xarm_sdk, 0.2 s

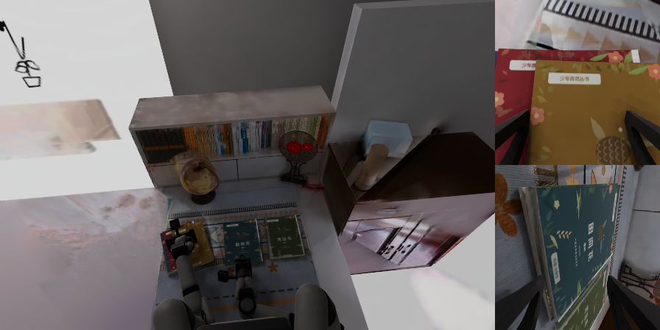R 398 -3 61, 84 3 -55, 55 0 84, 61. L 553 288 45, 66 16 -73, 29 -95 5, 90. Camera -113 -13 1204, 70 -4 -71, -8 -100 -3
right.set_servo_cartesian([397.6, -2.8, 60.5, 123.3, -0.9, 91.3])
right.set_gripper_position(572)
left.set_servo_cartesian([553.3, 287.6, 44.6, 175.8, -42.8, 19.9])
left.set_gripper_position(849)

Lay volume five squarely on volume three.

right.set_servo_cartesian([377.6, -6.8, 63.8, 120.3, -0.3, 90.9])
right.set_gripper_position(576)
left.set_servo_cartesian([542.9, 272.1, 38.4, 176.1, -41.7, 19.5])
left.set_gripper_position(844)
